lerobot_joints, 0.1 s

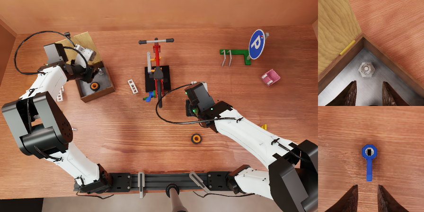R joints 31 88 45 -22 13 24, 309 -117 64, 48 1 -88, 4 -100 1, 22. L joints 18 116 80 -26 26 39, 470 325 82, 53 -29 -80, -46 -89 2, 29. Camera 60 23 786, 32 2 -95, -1 -100 -2
{"right_j1.pos": 30.6, "right_j2.pos": 87.9, "right_j3.pos": 45.0, "right_j4.pos": -21.6, "right_j5.pos": 13.3, "right_j6.pos": 24.2, "right_grip.pos": 24, "left_j1.pos": 17.8, "left_j2.pos": 116.5, "left_j3.pos": 79.6, "left_j4.pos": -26.4, "left_j5.pos": 26.3, "left_j6.pos": 38.5, "left_grip.pos": 31}

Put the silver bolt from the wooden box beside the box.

{"right_j1.pos": 30.6, "right_j2.pos": 87.9, "right_j3.pos": 45.0, "right_j4.pos": -21.6, "right_j5.pos": 13.3, "right_j6.pos": 24.2, "right_grip.pos": 24, "left_j1.pos": 17.2, "left_j2.pos": 116.3, "left_j3.pos": 79.4, "left_j4.pos": -26.6, "left_j5.pos": 23.3, "left_j6.pos": 36.9, "left_grip.pos": 31}
